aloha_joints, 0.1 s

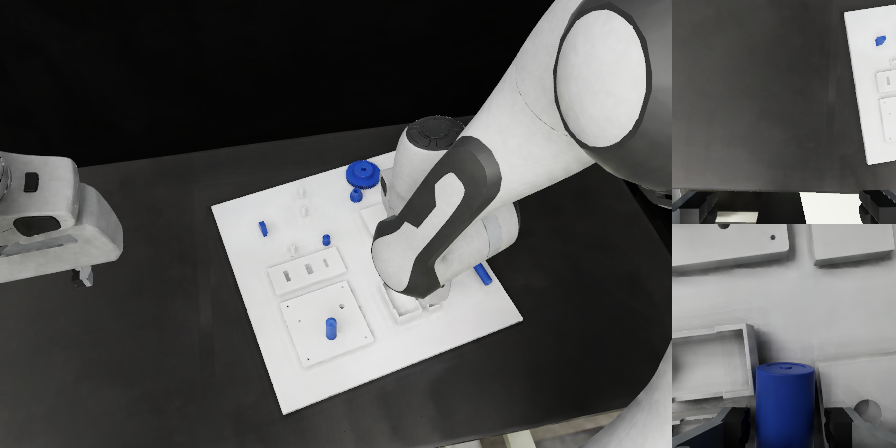R joints -7 21 11 -147 -18 167 -29, 434 -198 33, 0 0 -100, 100 6 0, 43. L joints 0 -38 0 -159 -1 120 44, 328 249 298, -1 -2 -100, 2 -100 2, 78. Camera -8 16 796, 57 -12 -81, -21 -98 0
[-0.003, -0.665, 0.003, -2.771, -0.015, 2.095, 0.773, 1.00, -0.126, 0.371, 0.188, -2.560, -0.307, 2.914, -0.498, 0.55]

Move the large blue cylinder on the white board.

[-0.003, -0.665, 0.003, -2.771, -0.015, 2.095, 0.773, 1.00, -0.125, 0.371, 0.187, -2.561, -0.307, 2.915, -0.498, 0.00]
